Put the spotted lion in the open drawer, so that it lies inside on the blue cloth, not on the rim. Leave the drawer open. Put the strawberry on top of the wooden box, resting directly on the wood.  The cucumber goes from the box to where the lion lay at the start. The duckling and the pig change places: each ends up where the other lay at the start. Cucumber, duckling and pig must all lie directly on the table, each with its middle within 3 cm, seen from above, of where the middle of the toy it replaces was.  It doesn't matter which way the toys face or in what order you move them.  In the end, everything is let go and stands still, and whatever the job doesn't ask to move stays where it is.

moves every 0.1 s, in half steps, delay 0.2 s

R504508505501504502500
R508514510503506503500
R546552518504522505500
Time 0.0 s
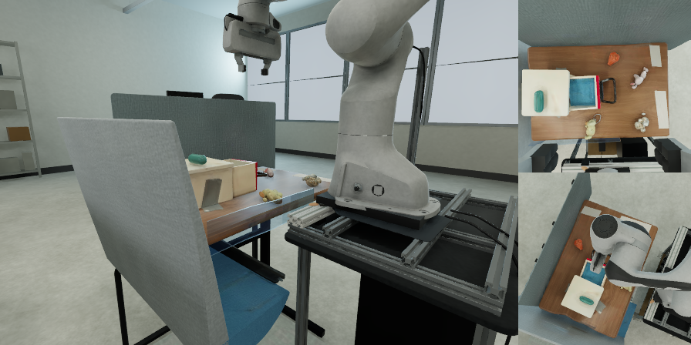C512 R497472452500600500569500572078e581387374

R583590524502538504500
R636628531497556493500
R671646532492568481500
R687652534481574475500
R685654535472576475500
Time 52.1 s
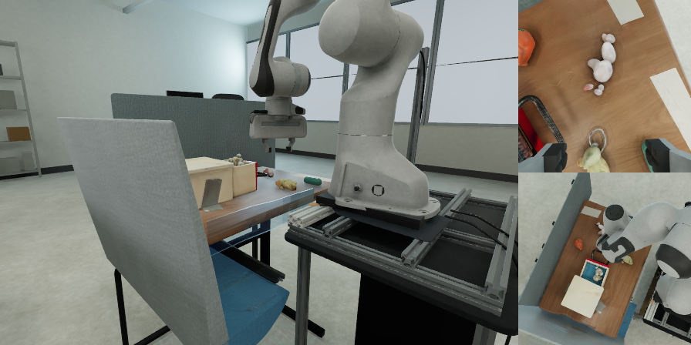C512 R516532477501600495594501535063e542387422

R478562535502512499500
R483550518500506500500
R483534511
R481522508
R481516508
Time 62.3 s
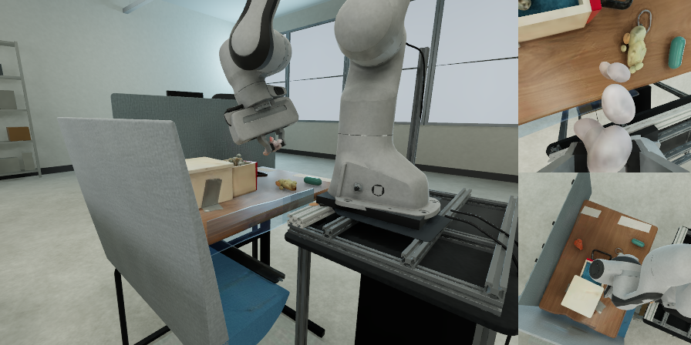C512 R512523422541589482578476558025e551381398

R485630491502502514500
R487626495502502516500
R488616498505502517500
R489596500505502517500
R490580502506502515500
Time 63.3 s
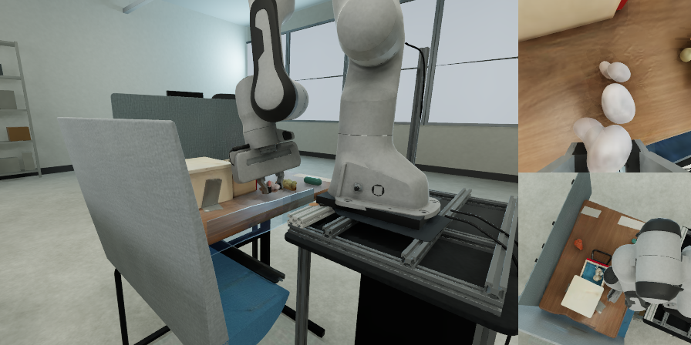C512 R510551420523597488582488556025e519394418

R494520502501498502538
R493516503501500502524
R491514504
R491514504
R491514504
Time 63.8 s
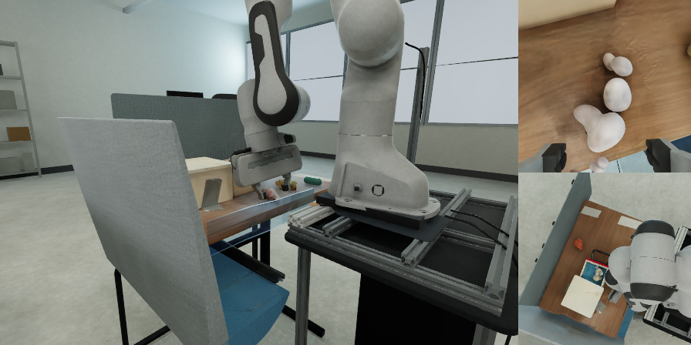C512 R511553419523597489582487556063e516396418

R491514504
R493514503
R494510502
R496506502
hold
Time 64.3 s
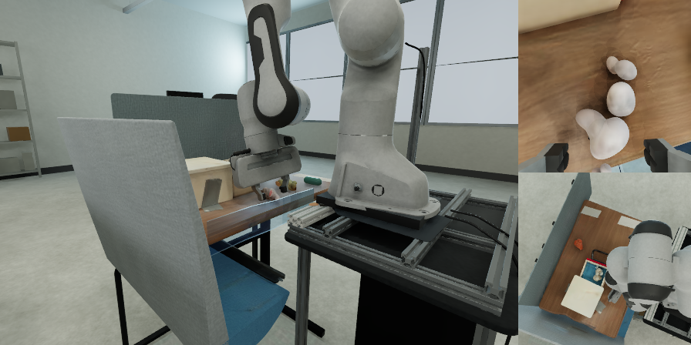C512 R510554420521597489582488556061e514397419

hold
hold
R500496500
R500496500
R501496502
R501496502
R500496500
R500496500
R500496500
R500496500
R500496500
R500496500
R500496500
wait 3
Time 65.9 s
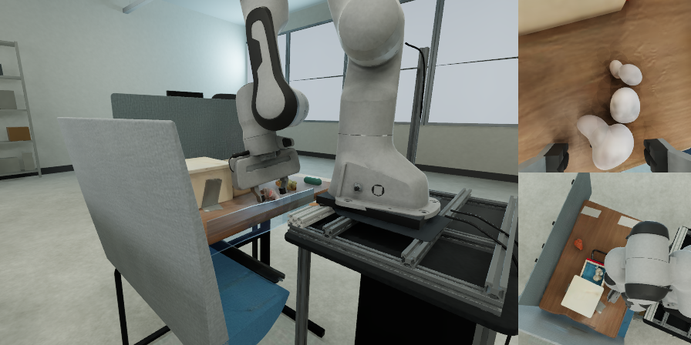C512 R510555420521597489582488556061e513399420

R504498498
R504498498
hold
hold
hold
hold
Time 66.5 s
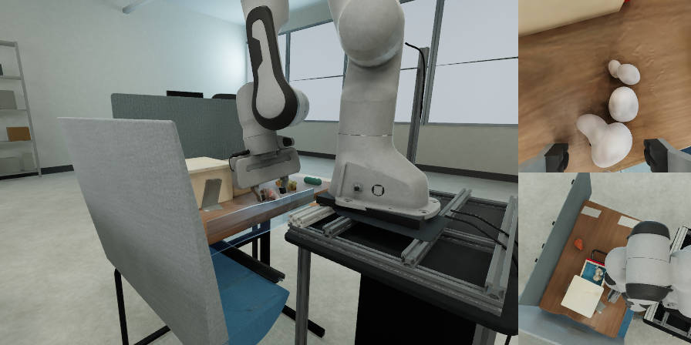C512 R510555420521597489582488555061e514398419

hold
R506490498497498493500
R513480495492498486500
R509436494488498475500
R499396498483498470500
R500372522476496477500
R505362545469492489500
R532398595467482514500
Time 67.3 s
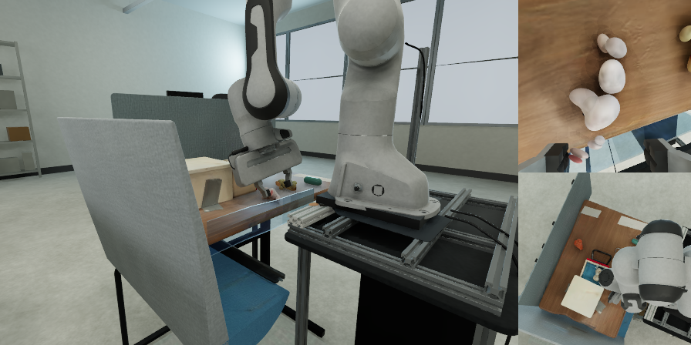C512 R513548417537591482579479557061e522392415

R554438632465476531500
R568490656480472547500
R574526662494470554500
R565548618504476542500
R553556571506480526500
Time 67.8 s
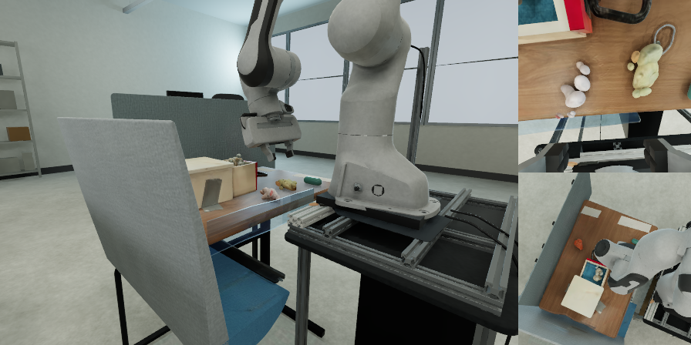C512 R518531435528592471571501571061e545383408

R532550530504488509500
R513538512501492502500
R506528510
R503520512
R501516513
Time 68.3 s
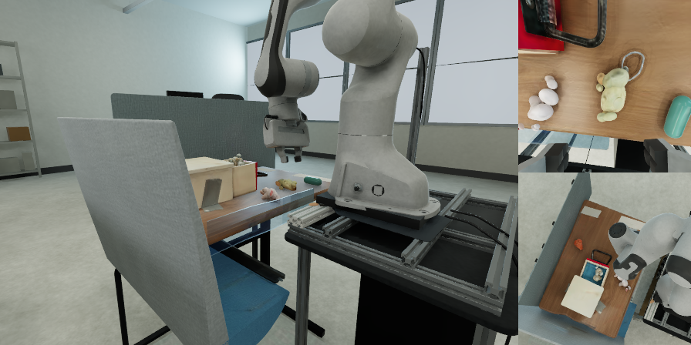C512 R525536445516595474563510577061e545384415

R502514514
R501514513
R502512510
R502510510
R502506506
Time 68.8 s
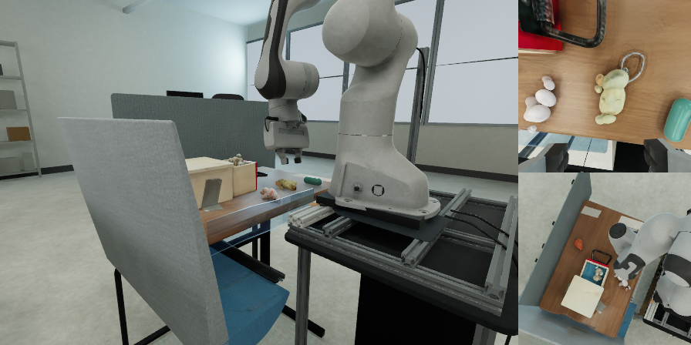C512 R525538446516596475562510578061e543385417

R502502504
hold
R500496500
R499494498
R499494498
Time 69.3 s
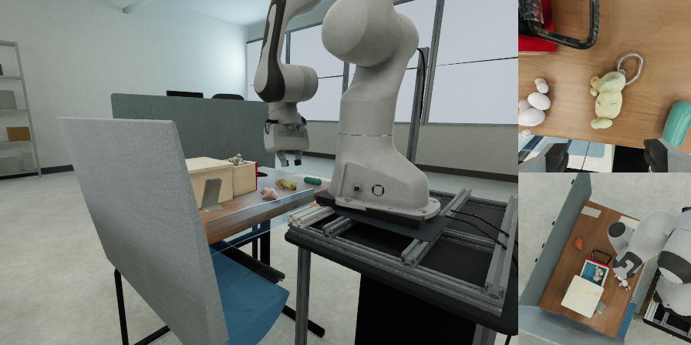C512 R525539447516595475562510578061e542386419

R499494498
R499494498
R499494498
R499494498
R499494498
R499494498
R501496497
R502498495
R504498494
R504500494
R503500497
hold
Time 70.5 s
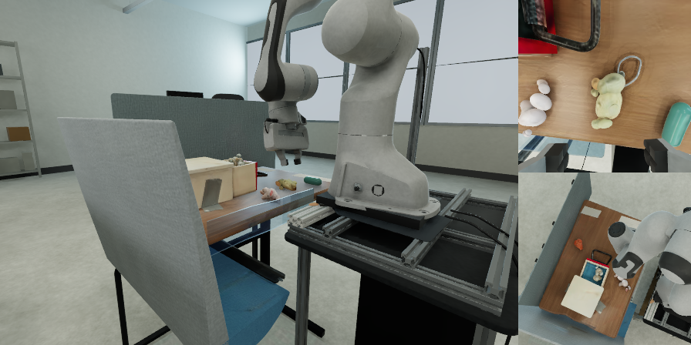C512 R525538447516596475562510578061e542386418

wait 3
R496506506503500503500
R493510509508500503500
R494524511511500506500
R495538509512500508500
R499552503511500506500
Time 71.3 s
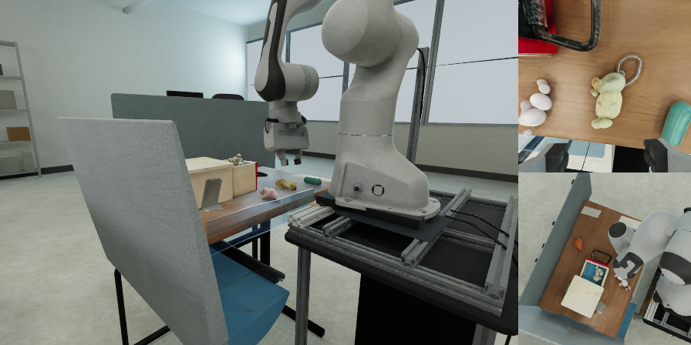C512 R525538448515596476562509578061e542386418

R503562501511500506500
R503566501512500504500
R503568503510498504500
R503564503511498506500
R503560503511498506500
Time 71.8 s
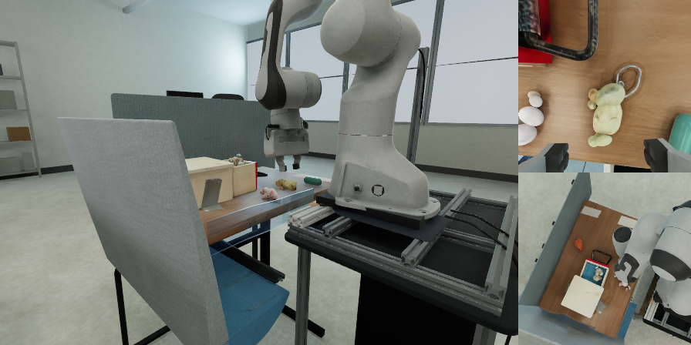C512 R524544448509598485562506578061e538389424

R503556503512500508500
R503552501512500508500
R499546498512500508500
R499542498511498506500
R501536491506498504500
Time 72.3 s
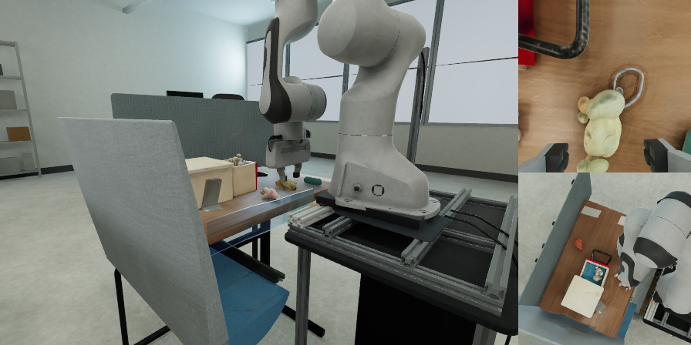C512 R525551449505600494562502578061e533396435

R503532486500498500500
R501526487498498501495
R499520492498498501495
R497518497499498503495
R497516499499498503495
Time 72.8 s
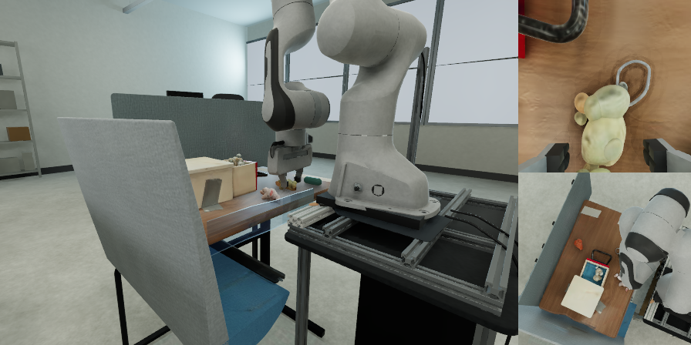C512 R525554448504600496562501578056e530400441

R497516499499498503495
R497516499501498502495
R497516497500498500495
R497514497498498501495
R496512500498498501495
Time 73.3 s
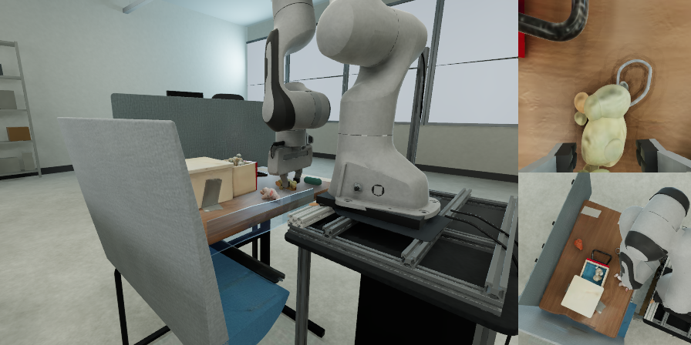C512 R525554448503600496562501578042e530401442

R495506504500500500495
R496502506501500502495
R499498503500500500495
R501496502500500500495
R502496499500500500495
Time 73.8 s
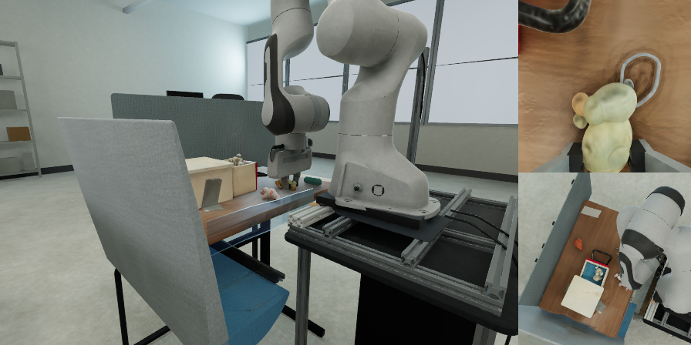C512 R525556447503600496562502579029e529403444

R502496499500500500495
R502496499500500500495
R502486499494502496508
R504478498489502494500
R502454499482502488500
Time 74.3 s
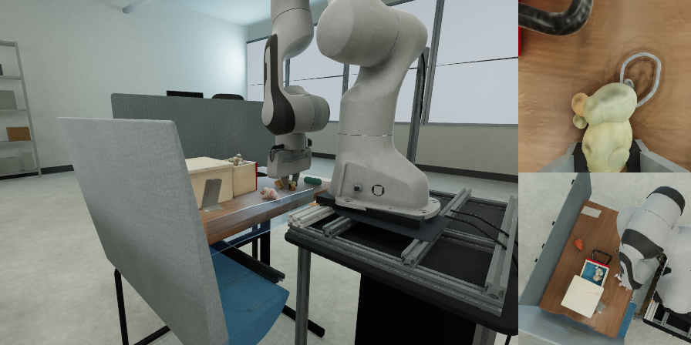C512 R525556447503600495561502579026e529403443

R502432504476500484500
R498420505479500485500
R490418502485498489500
R485436495491498495500
R489460489
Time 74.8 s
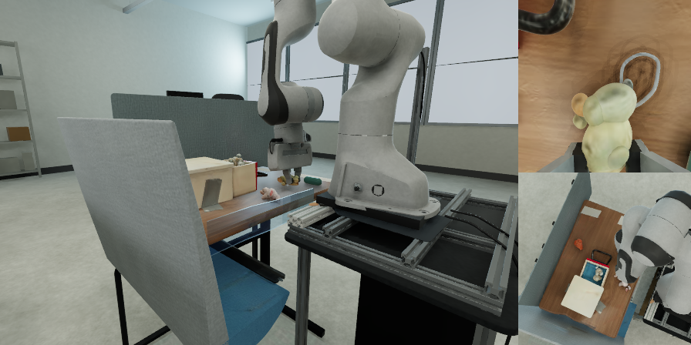C512 R527551448511598482563507577026e533396435

R494480485
R500492483
R500494483
R498494486
R497494488
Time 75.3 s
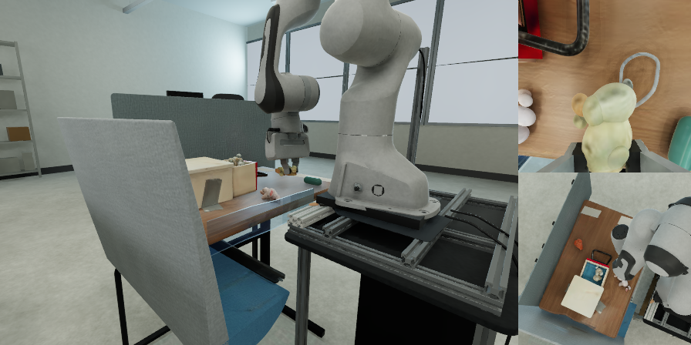C512 R525545449512597480562509578026e536390426

R497494493
R496492495
R497492499
R500494500
hold
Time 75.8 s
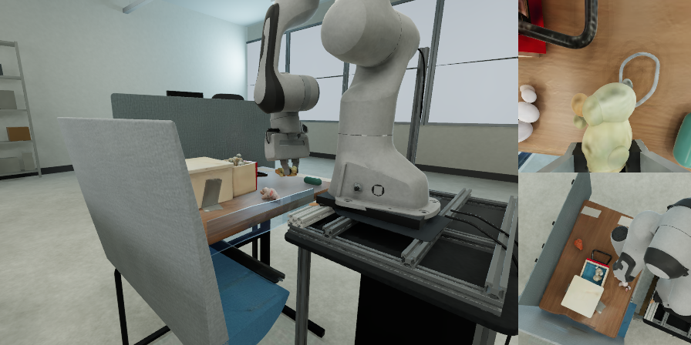C512 R525545447513597479562508578026e536390425

hold
hold
hold
hold
hold
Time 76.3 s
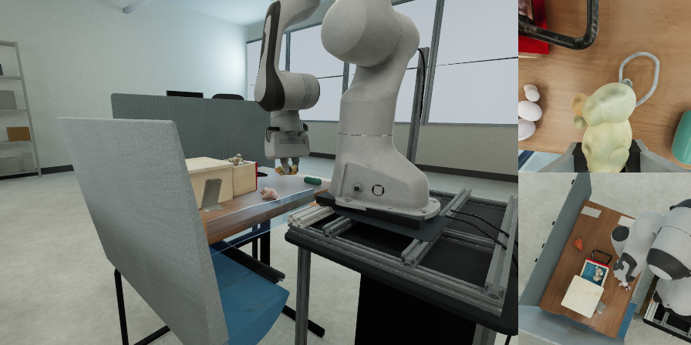C512 R525544447513597479562508578026e537389424

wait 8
R500490504499504498500
R499480509498508496500
R476464557524526505500
R449450607550544516500
R430460645554562515500
R423476656542576509500
R424516654519582505500
R426554653503584503500
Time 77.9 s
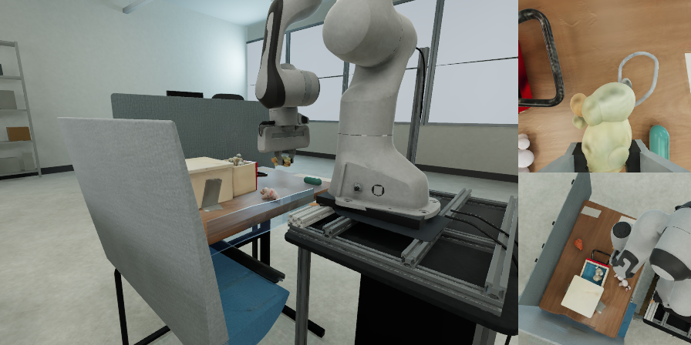C512 R519538464504600498583498556026e537389424

R440584633497568503500
R449602618497554503500
R466598581499536503500
R477586548501522502500
R483564522503512503500
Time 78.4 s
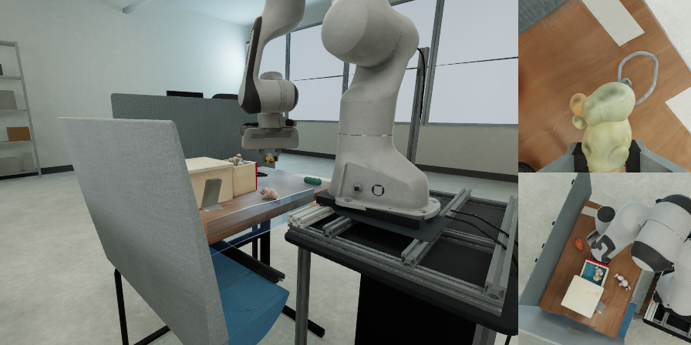C512 R510544486501600501598499521026e530396434

R486546508502506504500
R487530501
R489522500499504503500
R490514502501504502538
R489512505501504502538
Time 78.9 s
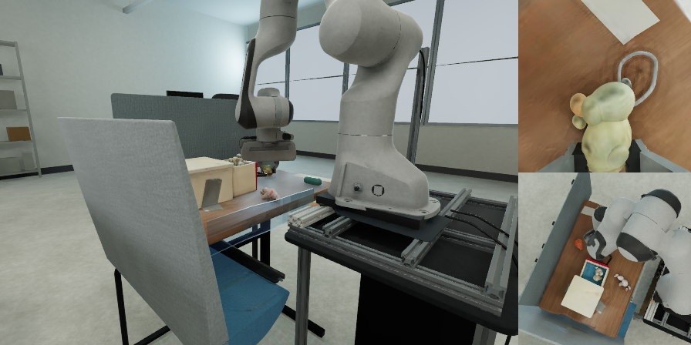C512 R509554489501600500599499516025e526405444

R489510505501504502525
R489510505
R489510505
R489510505
R491510504
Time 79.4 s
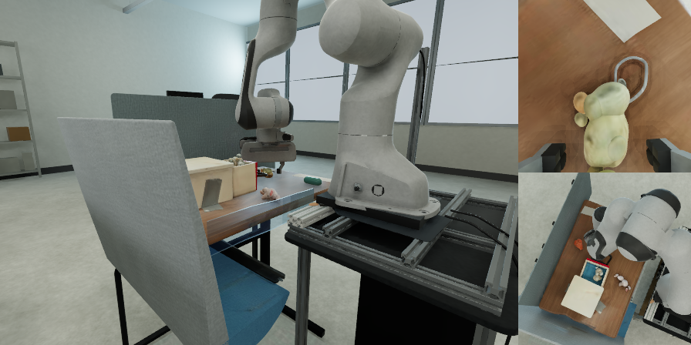C512 R509555489501600500599499515064e525405444

R493508503
R497504503
hold
hold
hold
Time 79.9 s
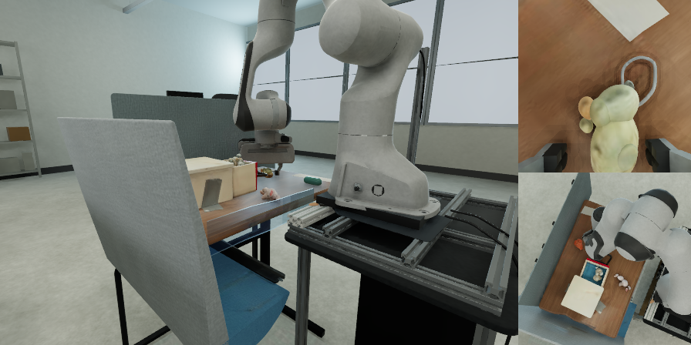C512 R508556489500600499599500513063e525407445

hold
hold
hold
hold
hold
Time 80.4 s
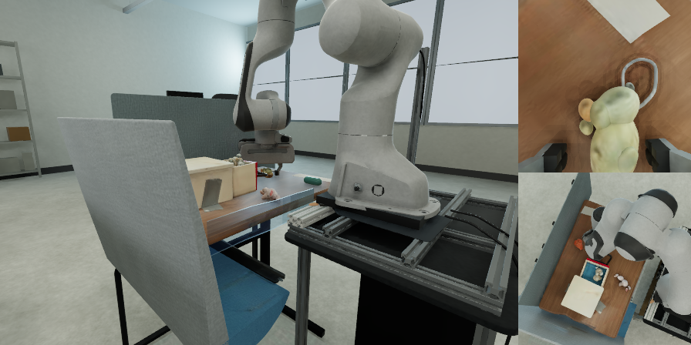C512 R508556490500600500599500514063e524407445

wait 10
R501500497
R502500495
R502500495
hold
hold
hold
hold
hold
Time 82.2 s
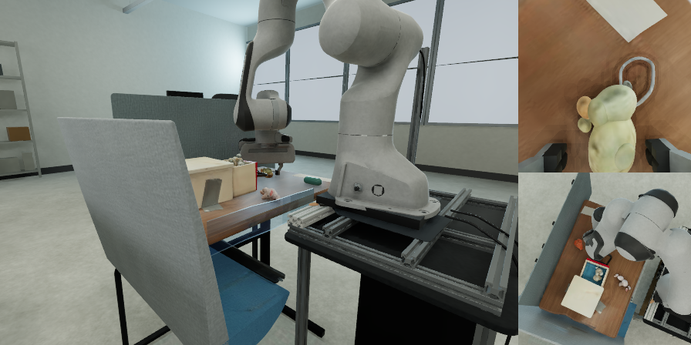C512 R508556489500600500599500514063e525405444

R499494498
R500486496497500499500
R497454493496500500500
R492422490494498500500
R459402491493492503500
R431392489492484507500
R385410499510474509500
R356436511530468509500
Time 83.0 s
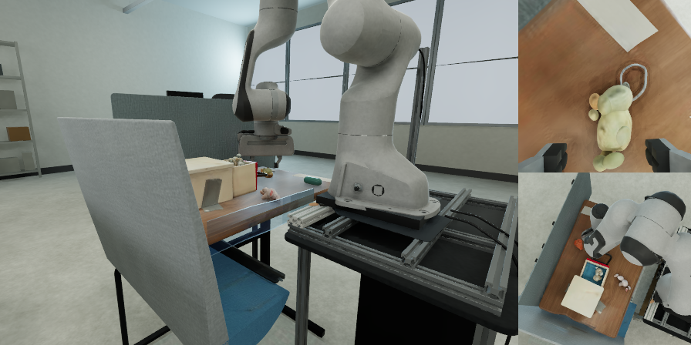C512 R504545489498600497599502516063e526400438

R353470510538468513500
R359498508537470517500
R402518503523480514500
R441532504510486509500
R475532512502494504500
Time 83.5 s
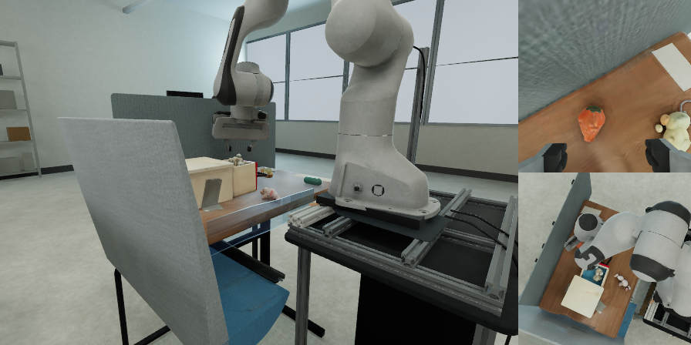C512 R481534489487598514594507534063e525395429

R489528520
R494520522
R490516519
R489516515
R487516512
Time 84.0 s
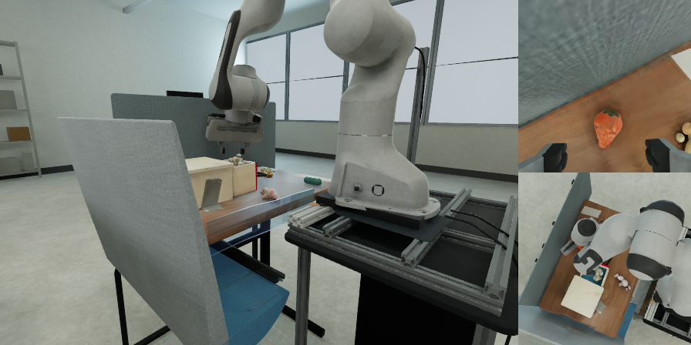C512 R477536488485598515592509538063e524397431

R489516511
R493514509
R497510508
R499504503
hold
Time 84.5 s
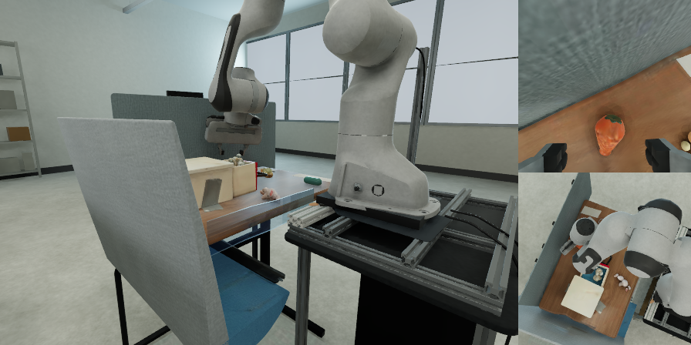C512 R475537489484598515592509539063e523399433

R498496496
R500494496
R501494497
R503494497
R503494497
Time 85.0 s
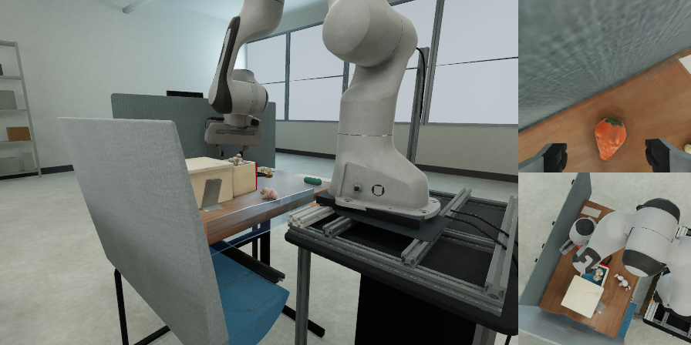C512 R475538490484598515592509539063e523400434

R503494497
R503494497
R503494497
R503494497
R503496497
R503498497
R503500497
R503500497
hold
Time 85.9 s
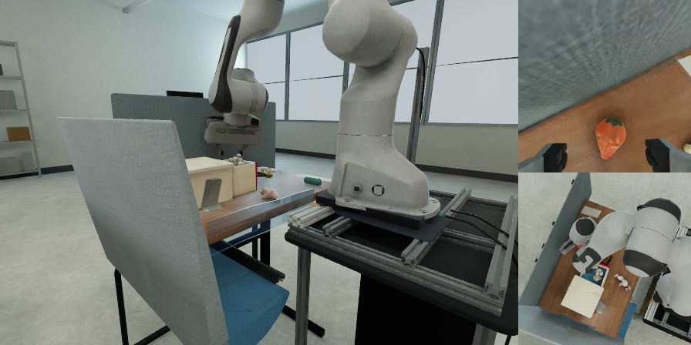C512 R475538490484597515592509538063e523399434

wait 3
R501506502
R502512504
R500532506502500499500
R499552509504500500500
R497572510
R497586508
R495588509
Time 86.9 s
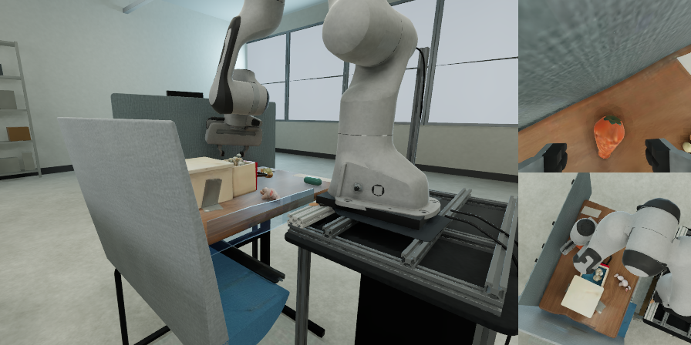C512 R476540489484597516592509538063e522401435

R491584510
R488568513499500503500
R489556515
R490542513496500502500
R492532512
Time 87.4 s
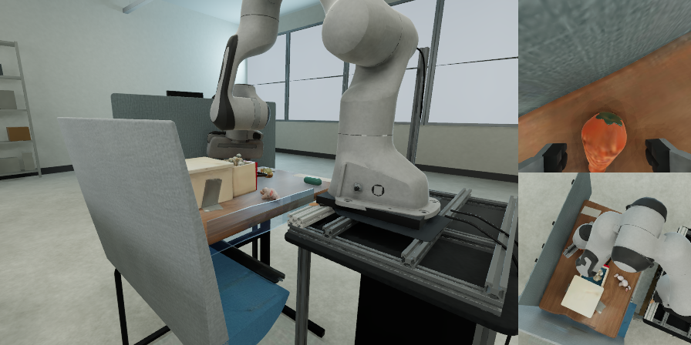C512 R477550488485598516592507539063e518408441

R491524510498500501495
R491520510498500501495
R491520510498500501495
R491520510498500501495
R491520510498500501495
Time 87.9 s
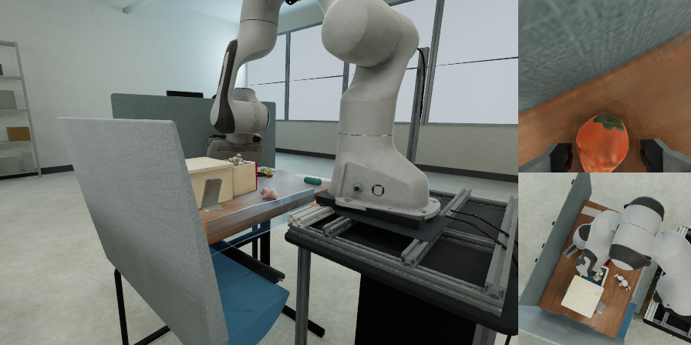C512 R477553488485598516592508539055e517410443

R492518507498500501495
R496516506498500501495
R498510505498500501495
R501504502500498500495
R502500499500498500495
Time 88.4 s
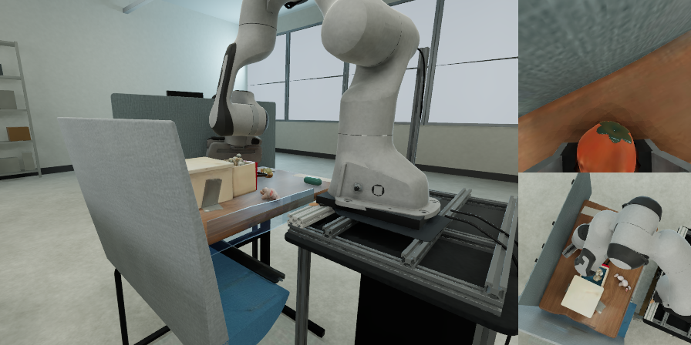C512 R476555489485598515592508538041e516412444

R502498499500498500495
R501498497500498500495
R501498497500498500495
R501498497500498500495
R502488499500500500508
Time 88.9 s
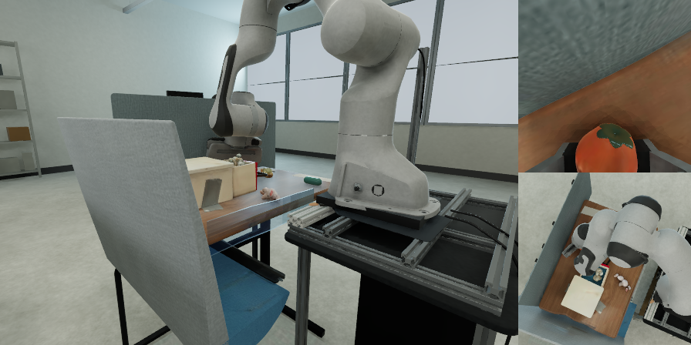C512 R476556490485598515592509538038e516412445

R502480499
R504456498
R502434499
R504422498
R507418495
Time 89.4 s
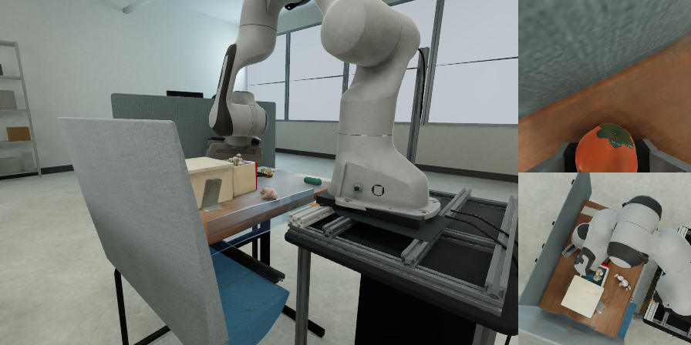C512 R475554490484598514592509539038e517411444

R511436491
R514456488
R514474486
R512484487
R509488490
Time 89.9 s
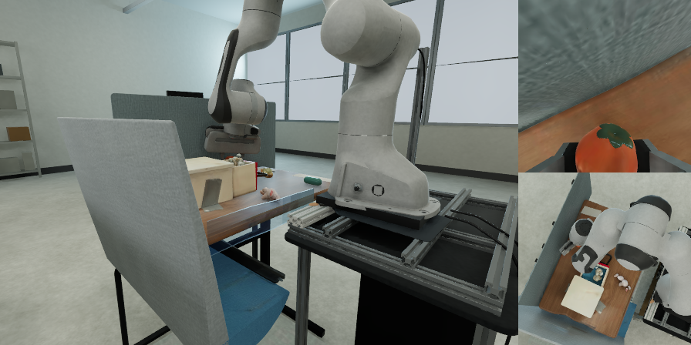C512 R474546491484598514592510539038e520405440

R503490492
R498492496
R497494499
hold
hold
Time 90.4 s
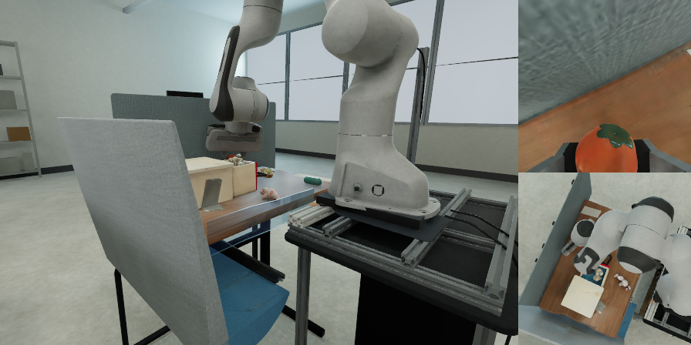C512 R476544489485598515591508539038e521403438

hold
hold
hold
hold
hold
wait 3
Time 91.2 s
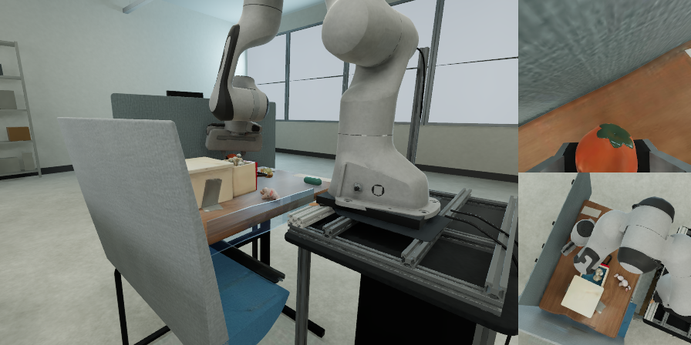C512 R476544489485598515592509538038e521403437

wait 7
R498496490497498497500
R498490479494496496500
R487450443487490490500
R479408411482486483500
R467366371478478479500
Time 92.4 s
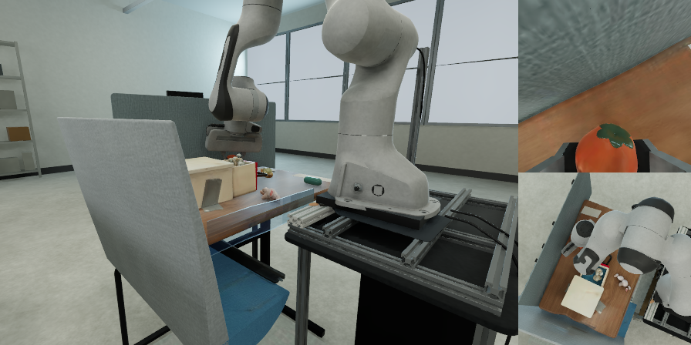C512 R476544487486598512592508539038e521402435

R463336340475476476500
R466350320484474481500
R476378320493472488500
R474438331507472497500
R467488340514472503500
